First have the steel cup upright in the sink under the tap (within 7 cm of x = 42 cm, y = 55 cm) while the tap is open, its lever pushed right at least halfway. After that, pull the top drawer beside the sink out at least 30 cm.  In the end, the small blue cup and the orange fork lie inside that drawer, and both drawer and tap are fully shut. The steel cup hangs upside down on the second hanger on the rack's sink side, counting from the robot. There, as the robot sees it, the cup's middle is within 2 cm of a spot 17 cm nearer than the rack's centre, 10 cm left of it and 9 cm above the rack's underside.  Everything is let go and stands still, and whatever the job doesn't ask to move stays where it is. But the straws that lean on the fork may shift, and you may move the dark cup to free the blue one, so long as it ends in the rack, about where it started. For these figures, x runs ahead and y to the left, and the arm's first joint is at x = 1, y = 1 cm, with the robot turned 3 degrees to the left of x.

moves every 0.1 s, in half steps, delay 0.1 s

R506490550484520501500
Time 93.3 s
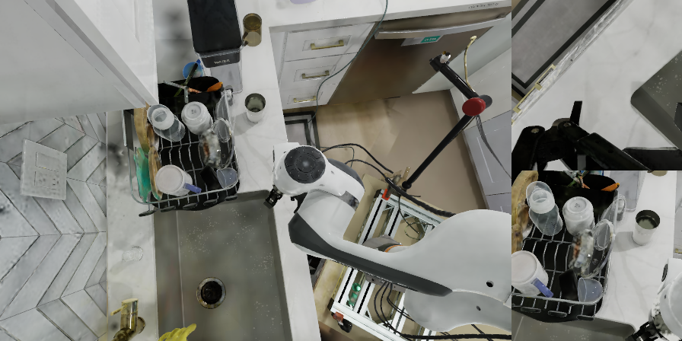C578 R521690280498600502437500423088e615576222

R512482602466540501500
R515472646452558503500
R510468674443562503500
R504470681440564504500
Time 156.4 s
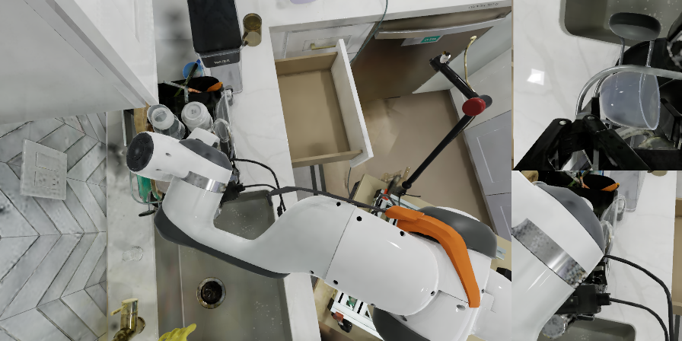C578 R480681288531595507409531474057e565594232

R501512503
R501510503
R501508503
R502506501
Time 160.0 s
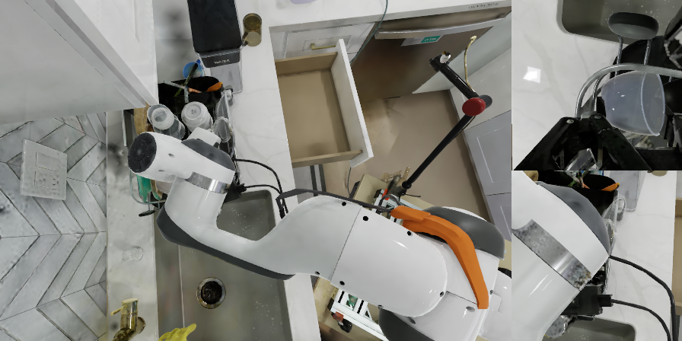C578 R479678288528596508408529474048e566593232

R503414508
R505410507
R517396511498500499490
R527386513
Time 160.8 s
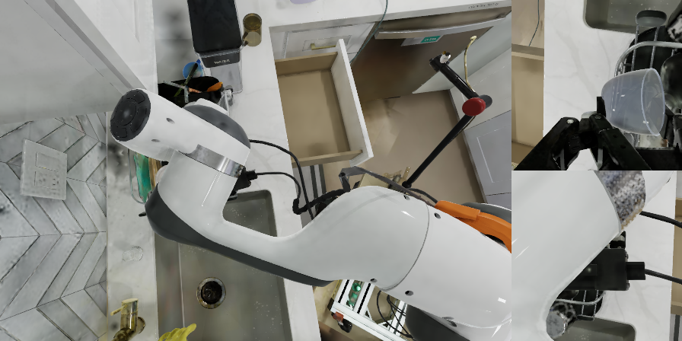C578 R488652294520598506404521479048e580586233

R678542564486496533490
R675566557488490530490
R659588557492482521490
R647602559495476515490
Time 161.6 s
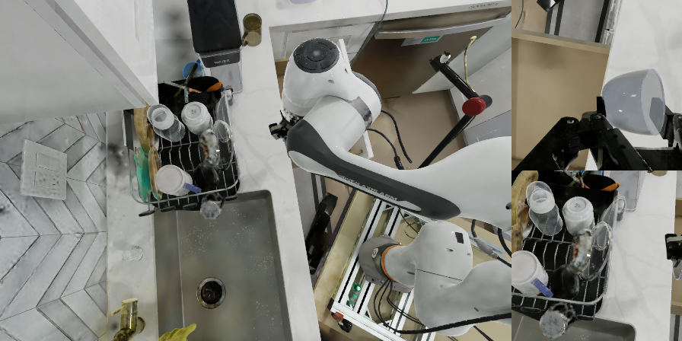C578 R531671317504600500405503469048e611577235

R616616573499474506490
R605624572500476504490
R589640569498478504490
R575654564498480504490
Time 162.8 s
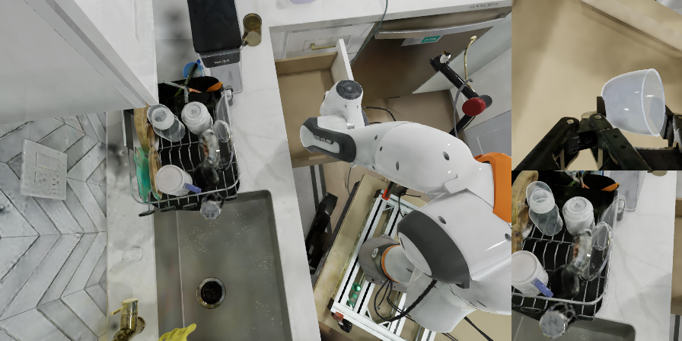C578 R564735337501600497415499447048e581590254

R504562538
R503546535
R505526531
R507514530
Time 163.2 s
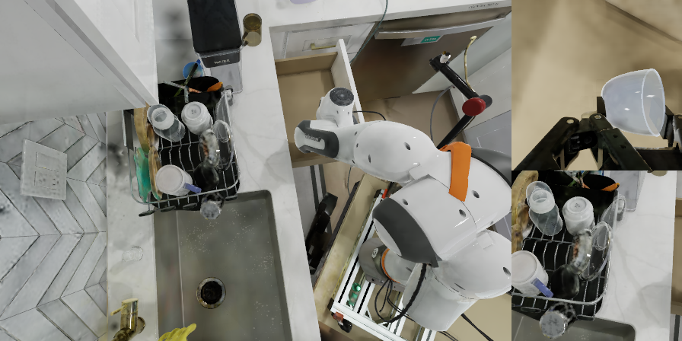C578 R564745338501600497416500446048e576597260

R508506529
R506502528
R507502526
R507502526
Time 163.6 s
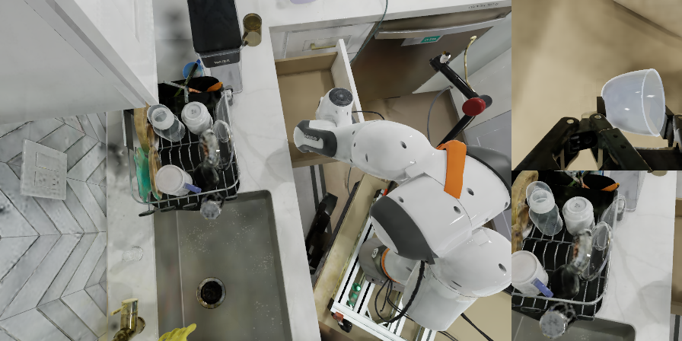C578 R563746339501600498416500445048e575598261

R509504522
R508504515
R505502509
hold
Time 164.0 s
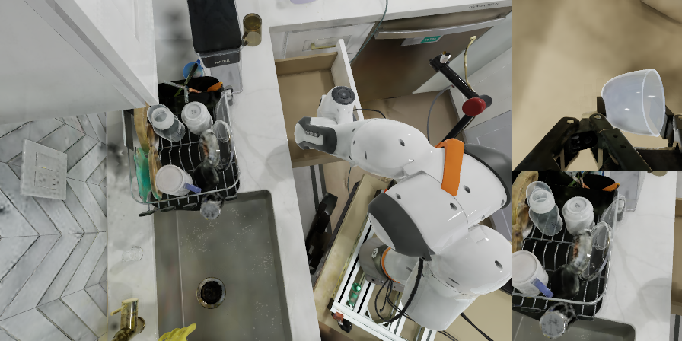C578 R564746342500600499416500445048e575598262

hold
hold
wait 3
R500498496
R500500496
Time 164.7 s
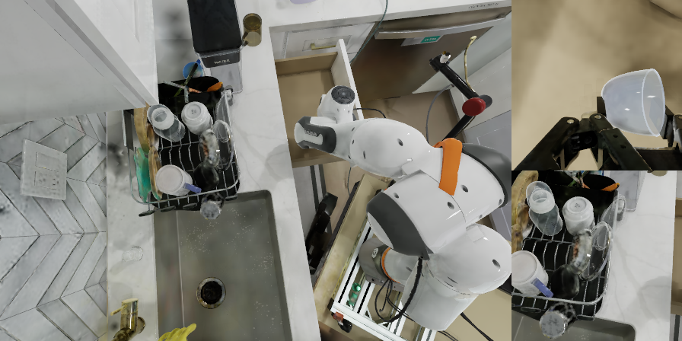C578 R565746342500600500416500445048e575599262

R500500496
R500500496
R502500496
R502500496
R502500496
R502500496
R502500496
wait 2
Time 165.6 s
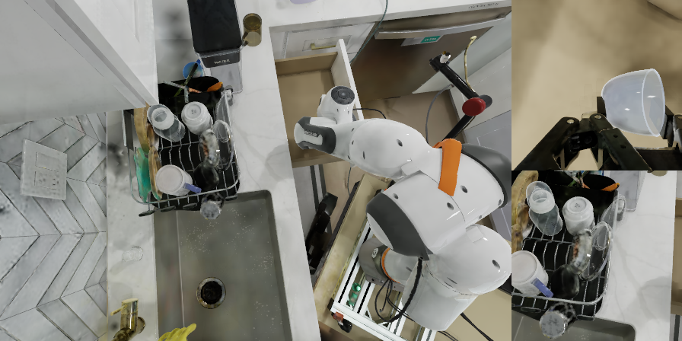C578 R565746342500600500417500445048e575599262

hold
hold
R498498499500502500515
R498496499500502500515
R498496499500502500515
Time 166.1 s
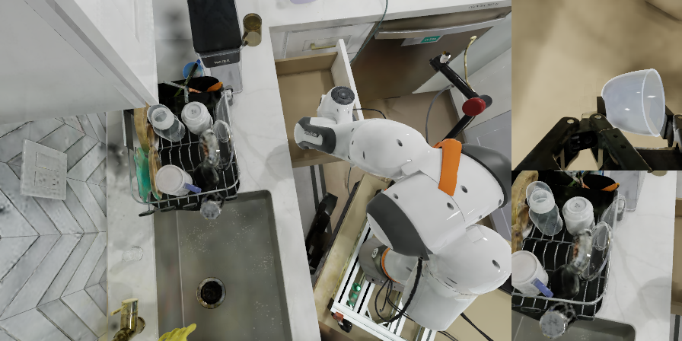C578 R565746342501600500417500445053e575599262

R498496499500502500509
R499456497
R499414497
R496378496497498501500
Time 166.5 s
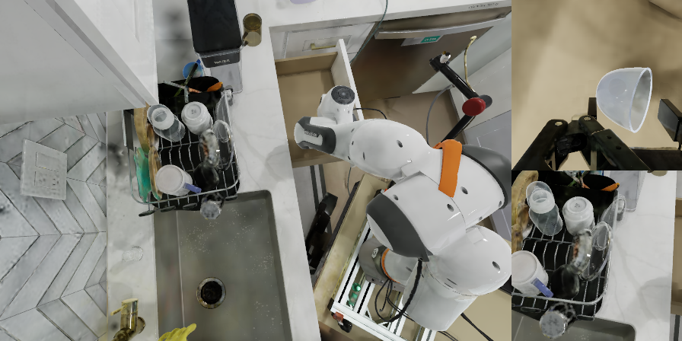C578 R565745343501600500416501446062e575598260

R493356492
R481344493496488503500
R470342497497480501500
R454342504499472502500
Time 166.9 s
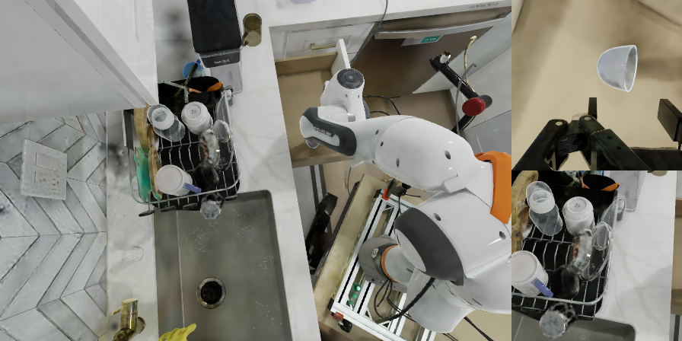C578 R562725344500600500418500443062e583589253

R442340514500466500500
R433342523502464501500
R430344528504462500500
R423352529506460501500
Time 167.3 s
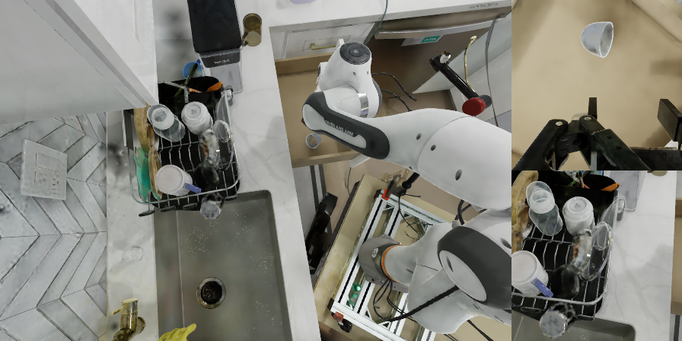C578 R550699346495600501429497429062e593583246

R417360528508460502500
R407370525509460504490
R399376524512462508490
R387384520513462511484
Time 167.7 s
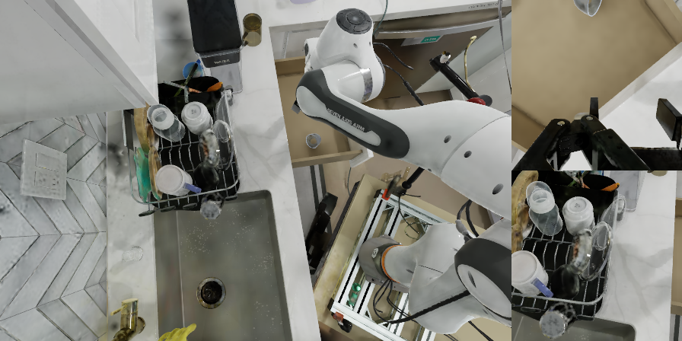C578 R535679349489599504444497417052e596581244

R378388517513464515493
R369390516512464517487
R369392517511466519493
R368406519514468516487
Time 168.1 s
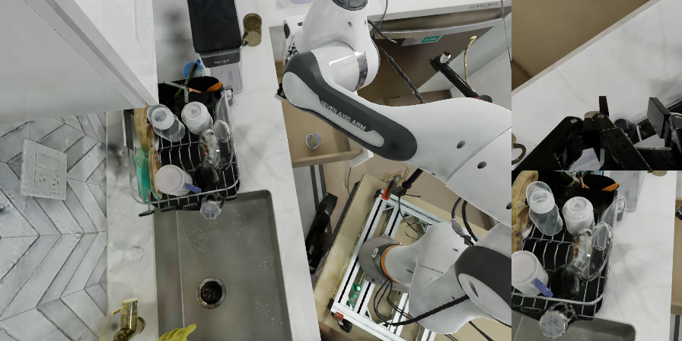C578 R519663349478597508457498410041e595581243

R369420522518470513493
R369452520526478506493
R368476519533484501500
R368500519544492497500
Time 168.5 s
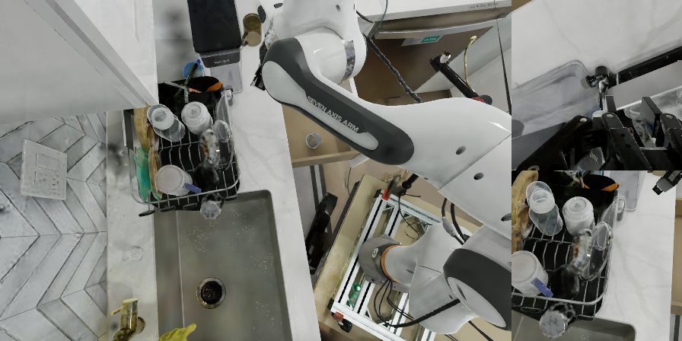C578 R500650349468594513469503405030e591583243

R372516519551500492500
R411518518539502493500
R449516517523502494500
R485510522513502495500
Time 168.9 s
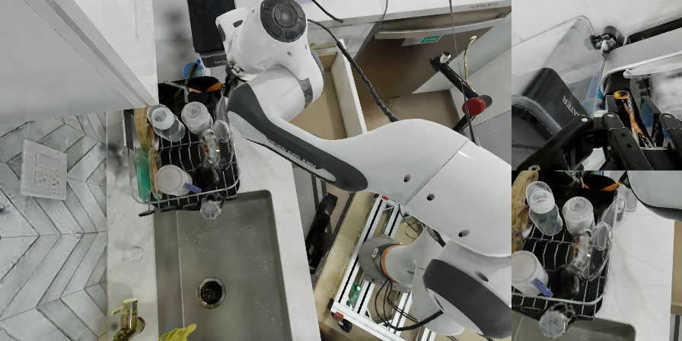C578 R480652348467589531471522407030e584585242

R505502527509502495500
R508498524509502495500
R505500521507502495500
R502500514506502496500
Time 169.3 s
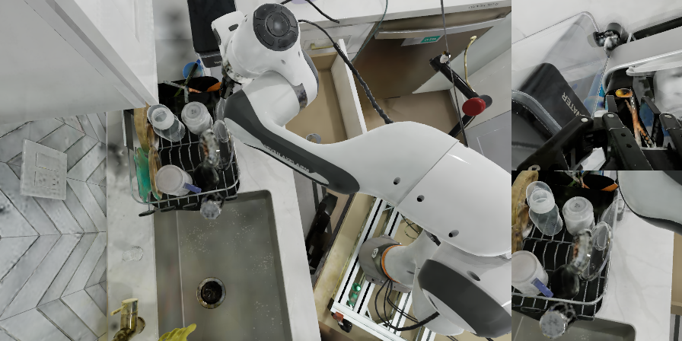C578 R481652350469589533471524408030e583585242

R497502510
R495502506
R494504504
R495502502
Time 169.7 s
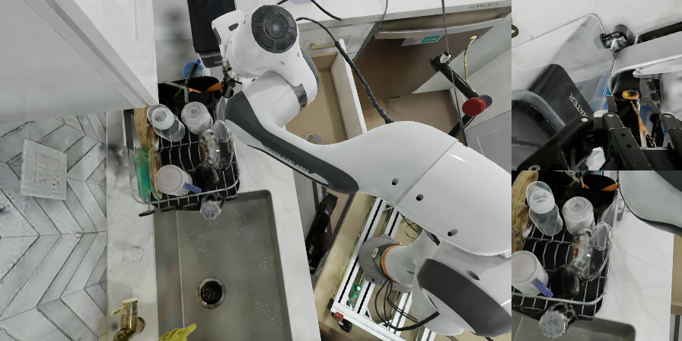C578 R482652351470589535471526408030e583585242

R496500503
hold
hold
hold
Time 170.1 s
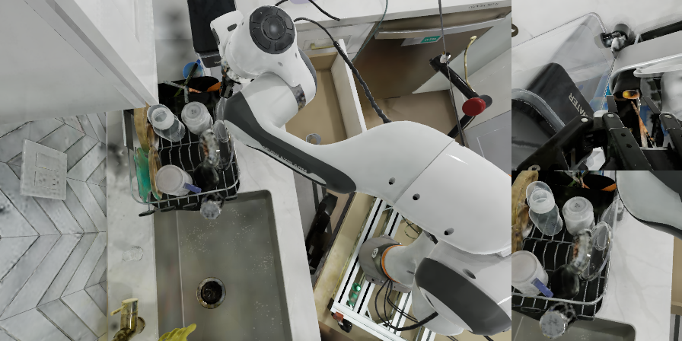C578 R481652352470589535470526408030e582586242

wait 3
R497512496
R494524495
R491534496
R491540496
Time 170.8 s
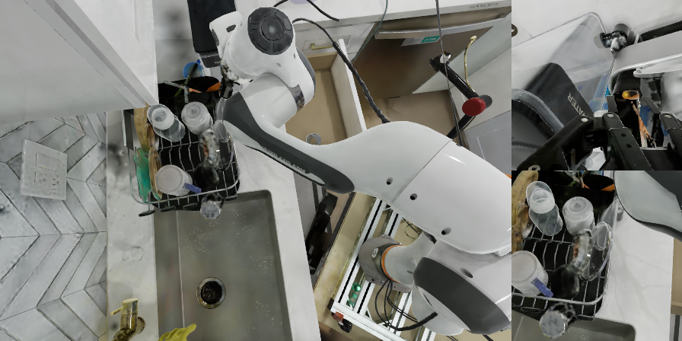C578 R480654352470589535471527408030e581586243

R491542500
R491542505
R490542506
R489540508
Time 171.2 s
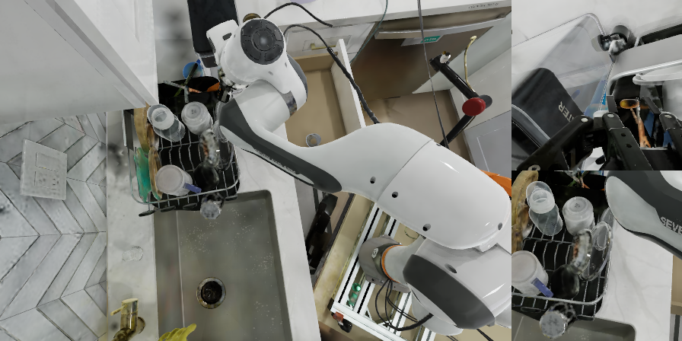C578 R479659352471589536471528408030e579588244

R491528505
R493516501497500505500
R495506497497498505500
R496500496496498507500
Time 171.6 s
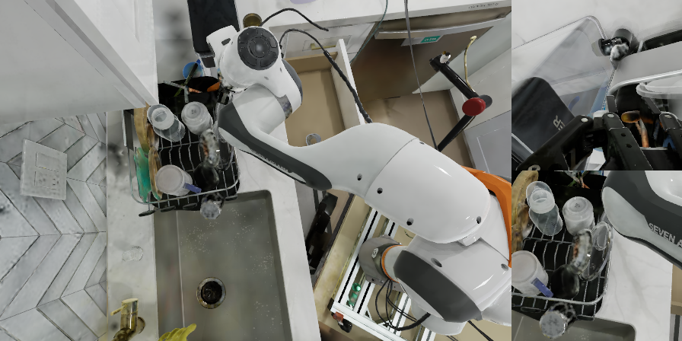C578 R478663354472589536471528409030e577589245

R496498496495498506500
R496498494496498504500
R498498495498496504470
R498498495499496502470
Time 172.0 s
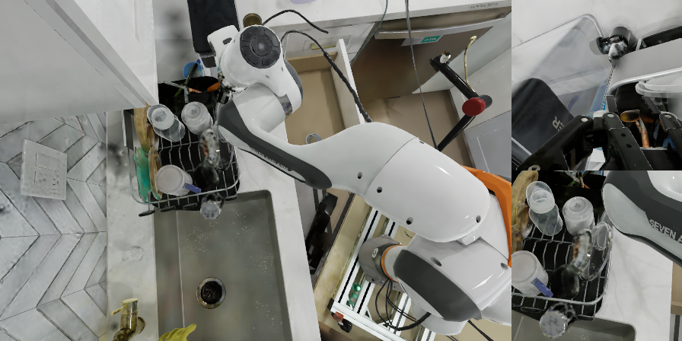C578 R478663354470589535470526408028e577589245

R500498496500498500472
R502500496500498500480
R502500496500500500480
R502500496500500500480
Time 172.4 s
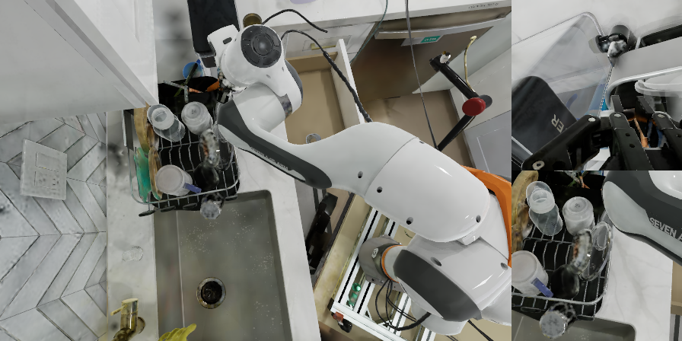C578 R477663354470589535471526408020e577589245

hold
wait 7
R524480496
R546460494
R566442493
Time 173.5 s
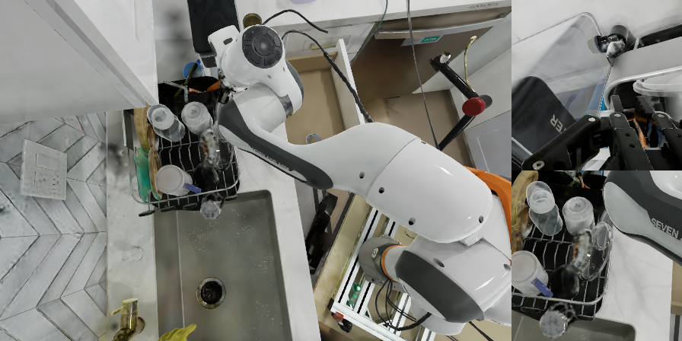C578 R478662353469589535470526408020e578588244

R582432492
R590432489
R595436484498498495490
R593440484499498493490
